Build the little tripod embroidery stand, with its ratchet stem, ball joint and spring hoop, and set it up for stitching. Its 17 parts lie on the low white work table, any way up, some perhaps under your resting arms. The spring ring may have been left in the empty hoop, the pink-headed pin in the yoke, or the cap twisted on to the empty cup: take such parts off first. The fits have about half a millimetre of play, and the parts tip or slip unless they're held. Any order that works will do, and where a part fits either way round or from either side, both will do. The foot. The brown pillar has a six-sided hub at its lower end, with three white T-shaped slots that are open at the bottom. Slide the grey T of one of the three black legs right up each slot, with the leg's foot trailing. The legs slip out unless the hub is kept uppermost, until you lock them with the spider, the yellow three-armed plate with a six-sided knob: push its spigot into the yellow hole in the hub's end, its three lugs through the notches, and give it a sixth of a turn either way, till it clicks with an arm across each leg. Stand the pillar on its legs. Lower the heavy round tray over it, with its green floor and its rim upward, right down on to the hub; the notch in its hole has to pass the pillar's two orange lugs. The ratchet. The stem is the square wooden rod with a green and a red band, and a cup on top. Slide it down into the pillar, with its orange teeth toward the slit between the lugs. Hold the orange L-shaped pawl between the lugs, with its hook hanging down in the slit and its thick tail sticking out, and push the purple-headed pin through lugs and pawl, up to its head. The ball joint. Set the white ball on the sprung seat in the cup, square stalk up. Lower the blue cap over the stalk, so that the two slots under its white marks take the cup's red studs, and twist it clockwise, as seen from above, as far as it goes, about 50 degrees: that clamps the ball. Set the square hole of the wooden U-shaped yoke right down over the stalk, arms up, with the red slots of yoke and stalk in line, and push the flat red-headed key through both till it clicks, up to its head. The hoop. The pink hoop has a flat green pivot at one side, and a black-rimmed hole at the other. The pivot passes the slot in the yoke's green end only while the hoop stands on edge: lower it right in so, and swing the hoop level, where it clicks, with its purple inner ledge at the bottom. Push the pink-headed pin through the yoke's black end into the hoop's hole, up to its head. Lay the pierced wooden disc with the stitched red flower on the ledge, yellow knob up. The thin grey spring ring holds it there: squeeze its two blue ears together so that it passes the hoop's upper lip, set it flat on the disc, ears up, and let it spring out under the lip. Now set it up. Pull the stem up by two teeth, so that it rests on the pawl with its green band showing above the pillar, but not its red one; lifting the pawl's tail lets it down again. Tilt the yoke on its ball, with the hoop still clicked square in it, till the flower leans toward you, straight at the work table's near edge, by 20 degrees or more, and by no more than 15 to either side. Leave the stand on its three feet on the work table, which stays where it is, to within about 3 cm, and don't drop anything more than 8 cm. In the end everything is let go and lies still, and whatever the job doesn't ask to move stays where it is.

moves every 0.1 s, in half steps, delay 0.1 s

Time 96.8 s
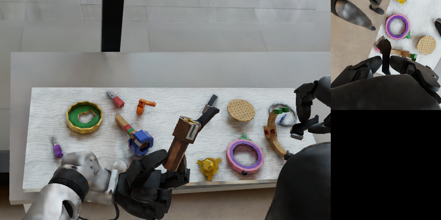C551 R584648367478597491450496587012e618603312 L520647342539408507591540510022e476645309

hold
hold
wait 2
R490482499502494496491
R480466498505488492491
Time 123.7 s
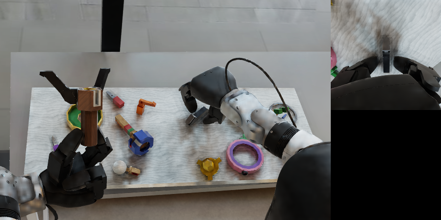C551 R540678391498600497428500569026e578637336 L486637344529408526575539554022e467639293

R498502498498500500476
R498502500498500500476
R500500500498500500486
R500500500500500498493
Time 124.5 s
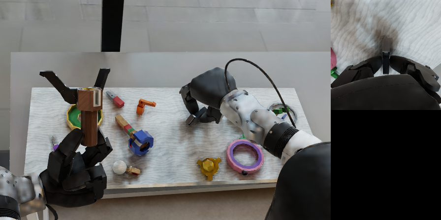C551 R540678391498600497428501569010e578637336 L486637344529408526575539554022e467639293

R498478500
R498468502
R496458502
R496452502
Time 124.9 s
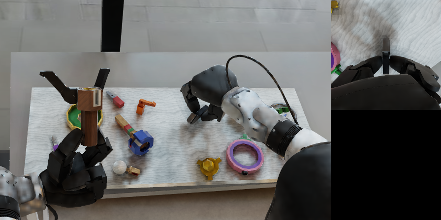C551 R541674390499600496428502569010e580636337 L486637344529408526575539554022e467639293

R494464501
R496478502
R498490502
R498490504
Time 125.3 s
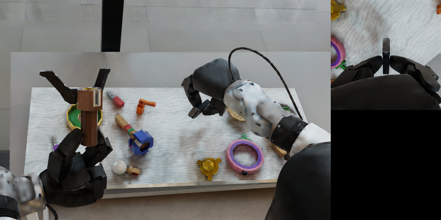C551 R540671390499600496427502569010e581634337 L486637344529408526575539554022e467639293

R498492504
R500492504
R500494504
R498496502
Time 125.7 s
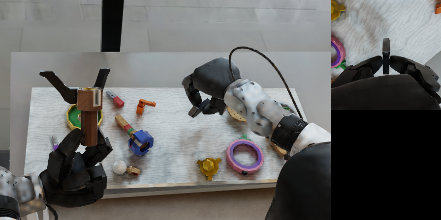C551 R540670391499600496428502569010e581634338 L486637344529408526575539554022e467639293

hold
hold
hold
R498482498 L504488504505502511490
R496464498502500500493 L507474507510502521490
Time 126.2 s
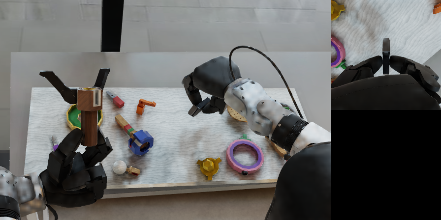C551 R540669391498600497428501569010e582633338 L486637344530408525575539554022e467638293

R491442491506498501493 L511474511515502530490
R487430489508498501493 L511480511519500532490
R489442489508498501493 L509488509516500524490
R487440487508498503493 L507496507516498526490
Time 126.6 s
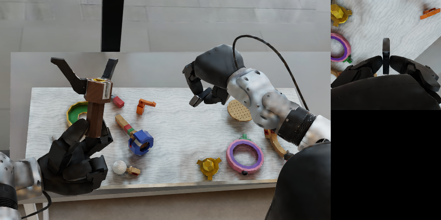C551 R538658389498600500427498568010e584629339 L488633346545412517568546557022e466636295

R487434487512498503493 L507496509518496526490
R485426489514498503493 L507496509520496526490
R483426486516496501493 L507498511522494526490
R483424486516498501493 L509498511522492526490
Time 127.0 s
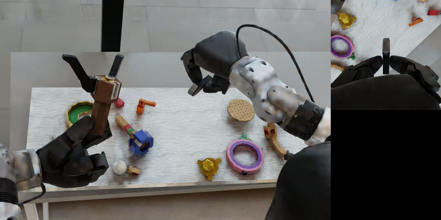C551 R535647387496600507426492566010e585624339 L489633347556418510561549562022e466635295

R483428486516498501493 L507498509522492524490
R481428484518498504493 L507498509522490522490
R479428484520498504493 L507500509522488522490
R479430484520498504493 L507500509522488522490
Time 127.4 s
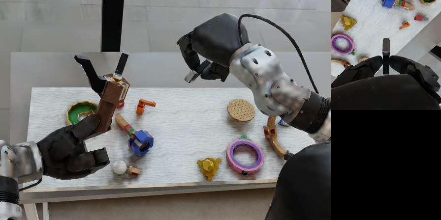C551 R531634384494598516424485563010e584619340 L491634349566425504551549571022e466635295

R472434481520498504493 L509500511524486520490
R462440474520498504493 L509500511526482520490
R466452477518500504493 L507500509522484518490
R471486483512502501493 L507496509526482518490
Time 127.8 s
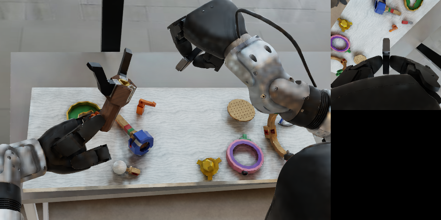C551 R524623379491596527422476558010e580615340 L492635350574433502538545581022e466637293

R473514485508502501493 L509496511528478521490e509526487
R483514492506502501493 L511500513532474523490e512532483
R498506502504504500493 L509498513532470525490
R505502507 L507498513532468523490
